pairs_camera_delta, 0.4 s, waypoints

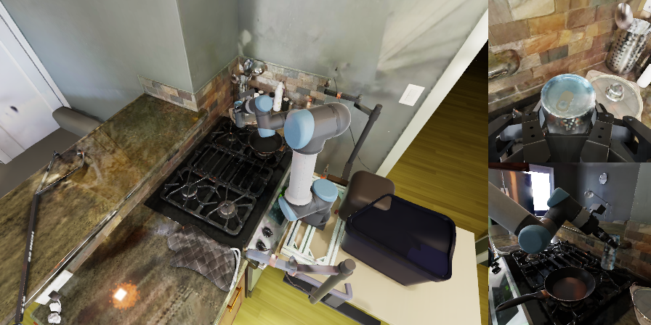R -26 -306 1362, -42 -12 90, 84 -43 34, 53. Camera 1072, 0 -65 -76

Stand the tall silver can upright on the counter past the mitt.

position x=-156 y=+113 z=-83 rotation rx=-0.7 ry=-15.6 rz=-19.2 grip=-40
